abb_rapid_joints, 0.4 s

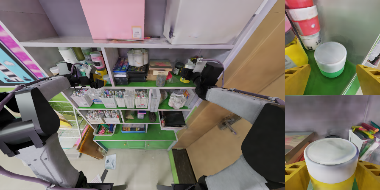R joints -9 100 75 23 -7 0, 550 -306 378, 100 -3 -3, -3 -100 -1, 65. L joints 21 118 102 -20 62 34, 537 291 307, 67 -68 -28, -71 -70 -2, 75. Camera 42 7 610, 74 0 -67, 0 -100 1
T_ROB_R: MoveAbsJ [-9.0,100.4,75.1,23.4,-6.7,-0.4], vmax, fine, tool0;
T_ROB_R: g_MoveTo 65.2;
T_ROB_L: MoveAbsJ [21.0,117.9,101.7,-20.1,61.9,33.9], vmax, fine, tool0;
T_ROB_L: g_MoveTo 75.4;

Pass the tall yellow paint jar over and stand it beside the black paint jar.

T_ROB_R: MoveAbsJ [-8.1,111.7,89.0,20.7,-5.8,-0.5], vmax, fine, tool0;
T_ROB_R: g_MoveTo 52.0;
T_ROB_L: MoveAbsJ [18.4,120.7,101.7,-17.8,57.7,30.3], vmax, fine, tool0;
T_ROB_L: g_MoveTo 72.7;
